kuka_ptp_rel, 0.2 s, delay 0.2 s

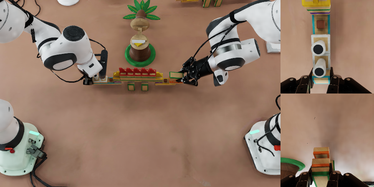R joints 26 7 20 -154 121 149 21, 263 -162 81, 2 71 -71, -100 2 -1, 32. L joints -7 8 -37 -155 22 159 28, 269 244 51, -1 4 -100, -100 3 1, 32. Camera -236 -6 1048, 40 2 -92, 0 -100 -2

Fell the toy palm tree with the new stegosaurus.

R: PTP_REL {A1 -0.14, A2 0.09, A3 0.23, A4 0.12, A5 -0.05, A6 0.12, A7 0.10}
R: GRIP(0.0)
L: GRIP(0.0)
